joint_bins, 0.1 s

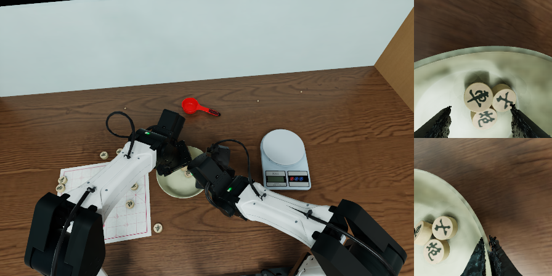R joints 44 90 47 -10 22 48, 321 -39 98, 66 10 -74, -13 -96 -25, 6. L joints -28 104 77 -45 4 -45, 352 52 99, 22 -19 -96, 26 -93 24, 39. Camera 23 -15 813, 50 -3 -87, -10 -99 -2

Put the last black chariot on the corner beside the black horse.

128 128 128 128 128 128 0 128 129 127 130 128 128 108
